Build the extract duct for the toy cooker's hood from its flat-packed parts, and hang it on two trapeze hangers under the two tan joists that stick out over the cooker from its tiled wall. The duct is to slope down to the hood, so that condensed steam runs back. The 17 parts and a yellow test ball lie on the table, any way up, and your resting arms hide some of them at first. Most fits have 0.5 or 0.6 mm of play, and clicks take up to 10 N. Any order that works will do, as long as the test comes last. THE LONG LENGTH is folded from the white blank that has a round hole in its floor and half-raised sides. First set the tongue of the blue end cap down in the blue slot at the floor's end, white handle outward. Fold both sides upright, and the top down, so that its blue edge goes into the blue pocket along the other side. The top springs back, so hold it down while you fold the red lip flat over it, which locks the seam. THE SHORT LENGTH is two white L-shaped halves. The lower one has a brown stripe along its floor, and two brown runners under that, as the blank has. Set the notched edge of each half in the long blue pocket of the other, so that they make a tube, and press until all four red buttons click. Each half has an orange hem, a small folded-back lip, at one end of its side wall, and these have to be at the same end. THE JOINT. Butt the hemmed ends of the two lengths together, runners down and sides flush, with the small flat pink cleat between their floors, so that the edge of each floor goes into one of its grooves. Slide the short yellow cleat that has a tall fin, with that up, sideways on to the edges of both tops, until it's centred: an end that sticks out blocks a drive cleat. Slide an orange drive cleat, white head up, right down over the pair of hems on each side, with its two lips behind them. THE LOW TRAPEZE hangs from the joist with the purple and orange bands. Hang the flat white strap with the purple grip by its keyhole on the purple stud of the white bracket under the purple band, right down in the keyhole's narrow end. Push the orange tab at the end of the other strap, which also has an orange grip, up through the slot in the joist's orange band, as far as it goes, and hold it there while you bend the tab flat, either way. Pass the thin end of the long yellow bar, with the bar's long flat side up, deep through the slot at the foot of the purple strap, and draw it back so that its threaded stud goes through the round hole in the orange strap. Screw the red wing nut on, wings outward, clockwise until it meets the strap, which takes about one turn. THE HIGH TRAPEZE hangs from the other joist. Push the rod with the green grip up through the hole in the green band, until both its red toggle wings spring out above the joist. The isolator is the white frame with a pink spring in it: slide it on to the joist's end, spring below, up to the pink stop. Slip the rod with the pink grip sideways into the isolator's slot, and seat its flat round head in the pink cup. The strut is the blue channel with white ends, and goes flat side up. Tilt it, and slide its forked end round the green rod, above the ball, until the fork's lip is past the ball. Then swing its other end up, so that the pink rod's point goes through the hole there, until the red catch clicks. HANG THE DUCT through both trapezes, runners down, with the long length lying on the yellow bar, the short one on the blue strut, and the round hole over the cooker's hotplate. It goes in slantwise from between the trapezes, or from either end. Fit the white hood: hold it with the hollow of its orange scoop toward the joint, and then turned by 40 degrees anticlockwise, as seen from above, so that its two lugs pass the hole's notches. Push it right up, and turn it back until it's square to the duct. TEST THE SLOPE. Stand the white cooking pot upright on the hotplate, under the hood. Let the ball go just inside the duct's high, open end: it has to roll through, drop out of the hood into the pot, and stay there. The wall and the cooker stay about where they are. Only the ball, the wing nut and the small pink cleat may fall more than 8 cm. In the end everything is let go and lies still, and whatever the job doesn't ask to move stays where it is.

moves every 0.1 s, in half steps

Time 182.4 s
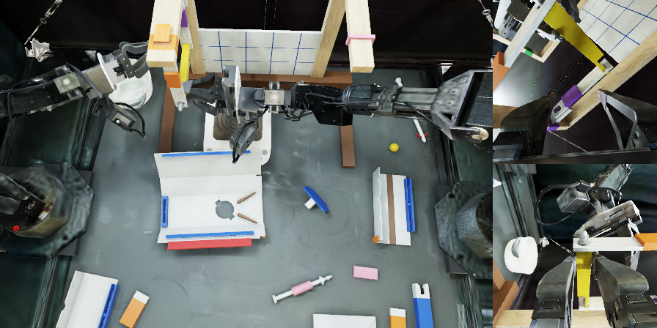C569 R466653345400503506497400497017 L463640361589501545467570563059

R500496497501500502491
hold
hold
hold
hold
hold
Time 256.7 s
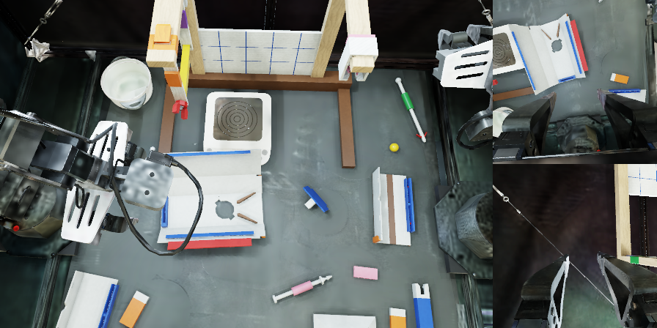C569 R580618349492559580401504488037 L459635287527596501482506402057

R529548525485498498500 L463520487498488515500
R524552522483498499500 L461522486498488515500
R525564523479496497500 L454524484497484518500
R539572532476498497500 L443526478496482520500
R525552523483500499500 L464520486498490515500
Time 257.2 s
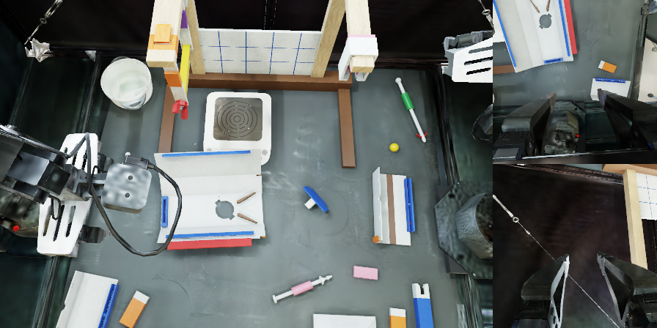C569 R588629354492569572401505485037 L448637282518598498494499400057

R520554520484500500500 L485516495501496510500
R519568518483496499500 L498516501504498507500
R531580526480498499500 L503516503505500506500
R520558520487500501500 L503514503505500506500
R514562517487500501500 L503514503505500506500
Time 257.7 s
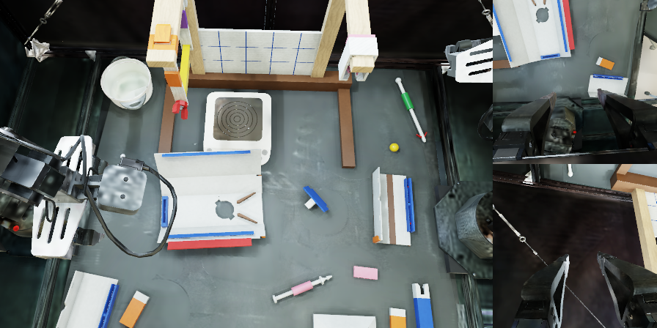C569 R594640358491575565402504482037 L447637282516599497495498400057

R510576515486498499500 L503512503504500505500
R520588520484500500500 L504508502
R515564514487502501500 L503504500
R512564511490502501500
R509578511490500501500
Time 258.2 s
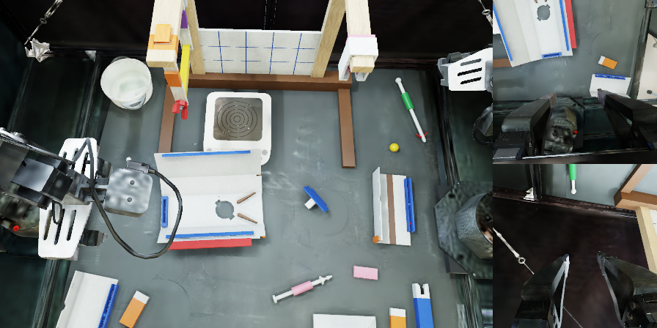C569 R597654360490579560402504479037 L447639282514599499495499400057

R513592512490500501500
R512564511493502501500
R509564508491502502500
R509578508490500501500
R515592511490502501500
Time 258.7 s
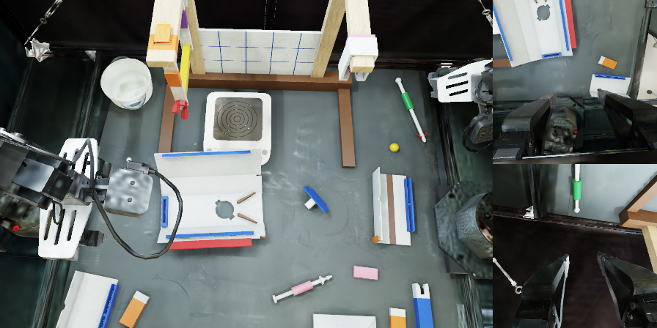C569 R599668362490582557403503478037 L447639282514599499495499400057

R512566508492502499500
R511564506492502499500
R512576505490502501500
R515580508491502502500
R514564507493502501500
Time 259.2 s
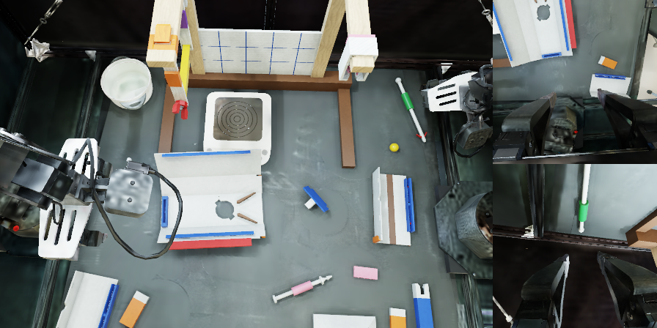C569 R601682364490584553403503477037 L447639282514599499495499400057

R512556505493504501500
R510550502493504501500
R510548502493502501500
R508540501494502502500
R508536501496504501500
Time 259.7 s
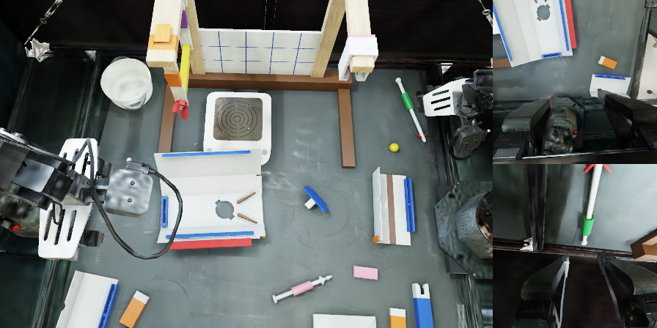C569 R602690365489585551403503476037 L447639282514599499495499400057

R507532499496504501500
R507530499494504500500
R507528499496504501500
R510528496493504501500
R511524498496504501500
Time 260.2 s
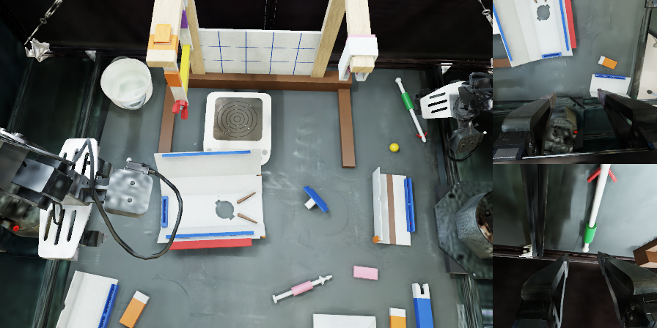C569 R603694365489586550403503475037 L447639282514599499495499400057

R509520498496504501500
R506514498496504501500
R505514496496504501500
R505512496
R505512496
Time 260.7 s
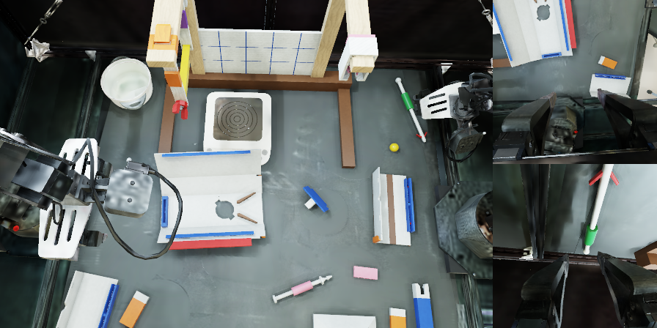C569 R603695365489586550403502475037 L447639282514599499495499400057

R506510498
R504508499
R503506497
R503504497
hold
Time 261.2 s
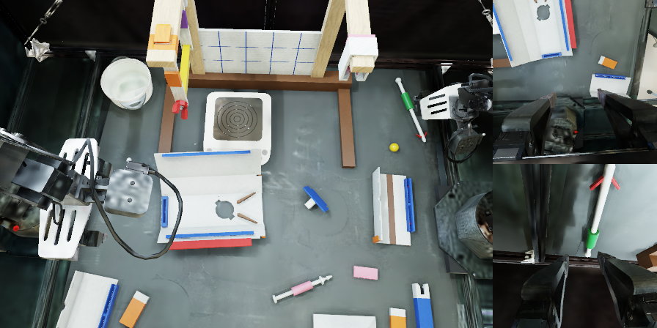C569 R604696365490587549403502477037 L447639282514599499495499400057

hold
hold
hold
R492498497490500498500
R485496495480500496500
R479494497478500496500
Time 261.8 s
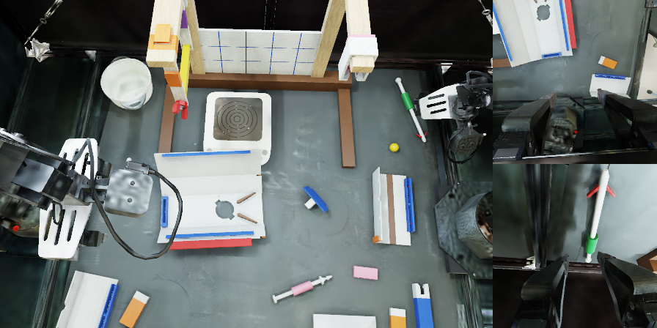C569 R603697363492591542402501478037 L447639282514599499495499400057

R480490504487498498500
R483490504490498498500
R481490503486498496500
R479488503483498496500
R479488503485498498500
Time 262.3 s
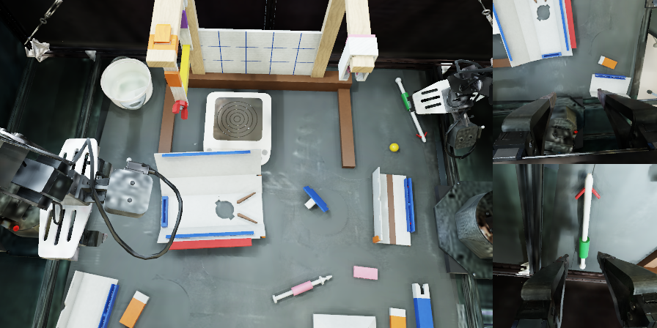C569 R601696362495595530403502477037 L447639282514599499495499400057

R484490506492500499500
R490490506
R489490509
R491492508
R492490509
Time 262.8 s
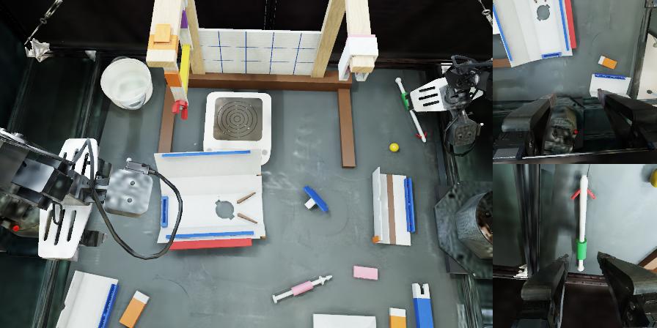C569 R600696362495596527403502477037 L447639282514599499495499400057

R492490509
R492494507
R495494504
R497496503
hold
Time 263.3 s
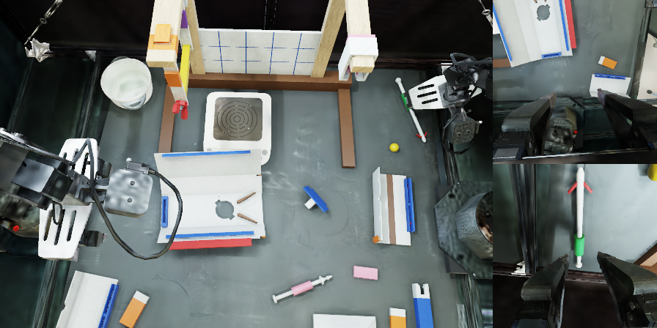C569 R599695363495596527403501477037 L447639282514599499495499400057

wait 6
R500512506503500500500
R499528508504500502500
R498528504
R503532497
R502536496499500498500
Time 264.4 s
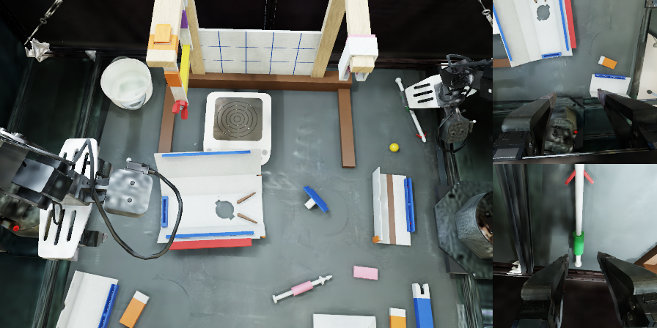C569 R598698366493595531403501477037 L447639282514599499495499400057

R503538495
R503528492
R504524489
R503526492
R503528492
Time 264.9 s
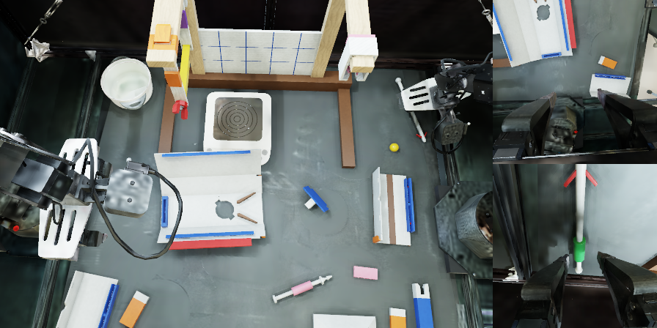C569 R598702367494595531403501477037 L447639282514599499495499400057

R503528492
R503528492
R503522492
R505516488
R504512489
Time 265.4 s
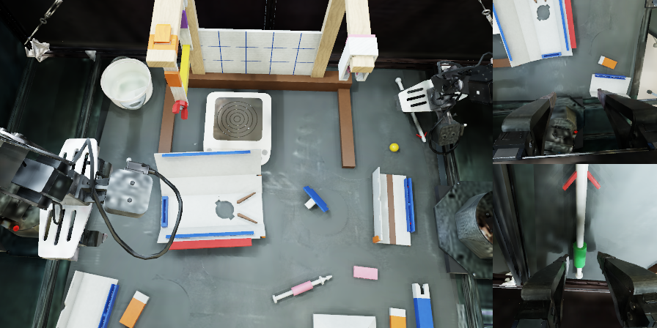C569 R597704367494595531403501477037 L447639282514599499495499400057

R504510489
R504510489
R504508489
R504510489
R502506493
R502504496
R500502497
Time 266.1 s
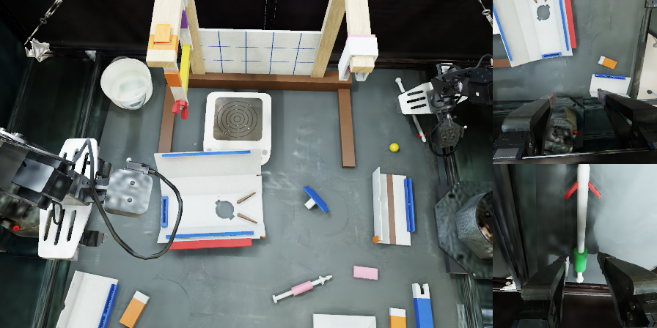C569 R598706366494595530403501477037 L447639282514599499495499400057

hold
hold
hold
R502500499503500500469
R502500499503500500469
R500500500501500502483
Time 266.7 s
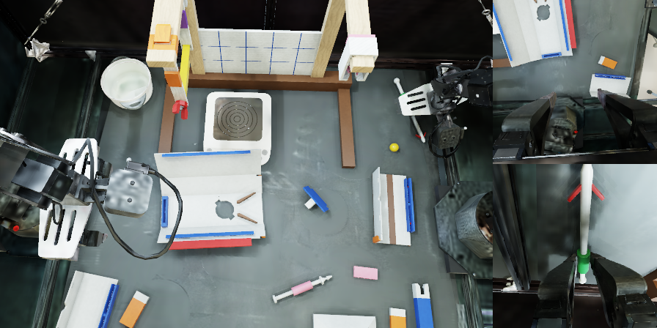C569 R598706366494595531403501477015 L447639282514599499495499400057

R500498500500500500492
R500498500500500500492
R500498500500500500492
hold
R500496503
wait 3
R498470501
R497444503
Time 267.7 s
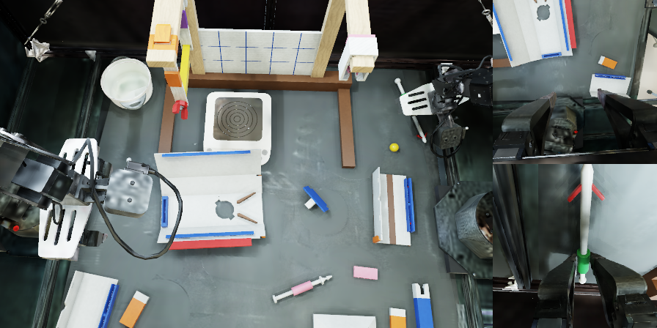C569 R598704365494595530403501478015 L447639282514599499495499400057

R502440517510508502490
R506448534517516504490
R518462545525524507490
R529470554531528508490
R533474553532530512490
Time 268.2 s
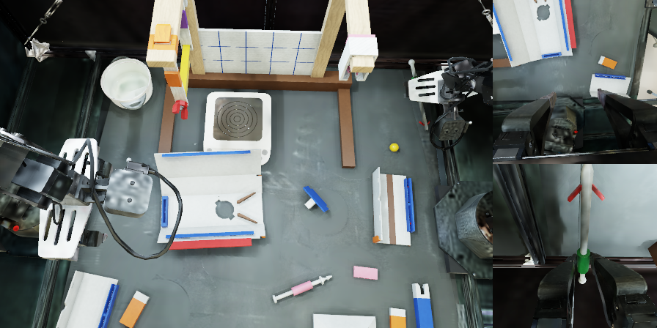C569 R602695372496590544400499494015 L447639282514599499495499400057

R532478546530528516490
R524478540530524522490
R517476538529522525490
R508474533526522530490
R501472528523518533490
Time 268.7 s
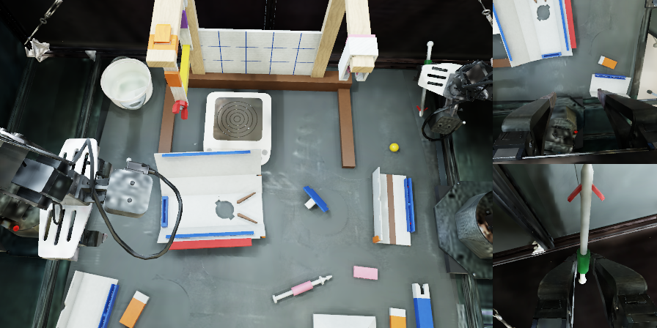C569 R605690380491578562403480511015 L447639282514599499495499400057

R493472525520516535490
R489472520517516538490
R481472514513512542490
R475472511510508542490
R471474504507502542490
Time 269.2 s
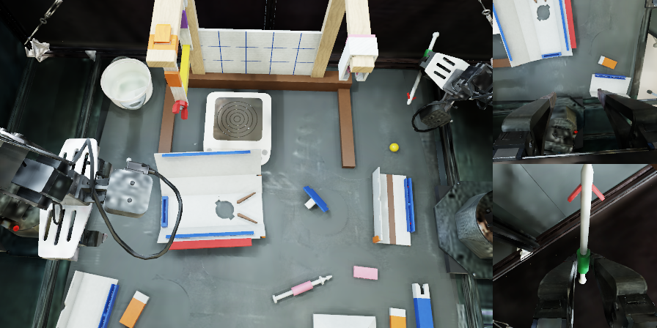C569 R602685383477566571416450519015 L447639282514599499495499400057

R467474502506502543490
R466476498500502543490
R464476495496502544490
R461476492491502545490
R460476490491500545490
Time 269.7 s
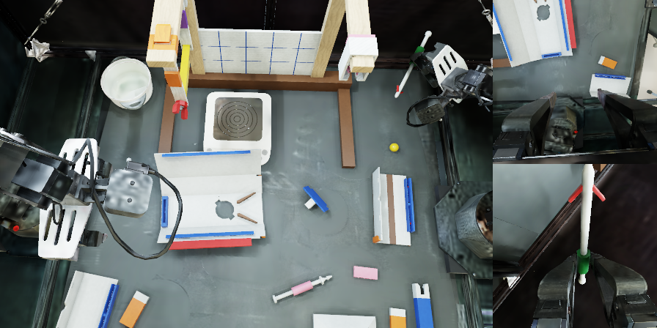C569 R594680382458558570437426523015 L447639282514599499495499400057

R460478487487500543490
R460476487484500543490
R460478484481498543490
R460476487480498541490
R461472489479498540490
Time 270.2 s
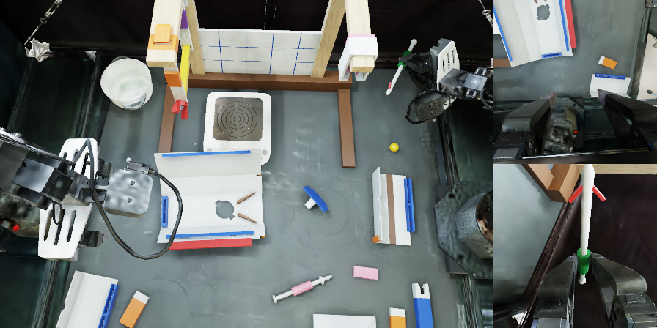C569 R585677377441552562463414536015 L447639282514599499495499400057

R461470492478498538490
R461468492478496538490
R462466493475496538490
R461468492471496536490
R462472493469496535490
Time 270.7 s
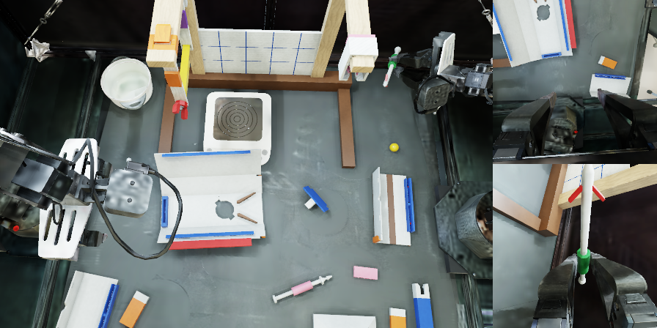C569 R576671373427546550485417554015 L447639282514599499495499400057

R462474493467496532490
R461472492467496532490
R459470493467494529490
R457470490465492527490
R458468494464494526490
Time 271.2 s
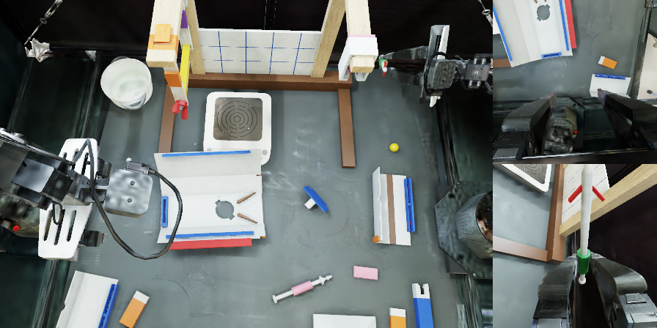C569 R569666370417541537500433574015 L447639282514599499495499400057

R455468494461494526490
R454466495461494526490
R452464497460492524490
R452460497460492521490
R451458498462492520490
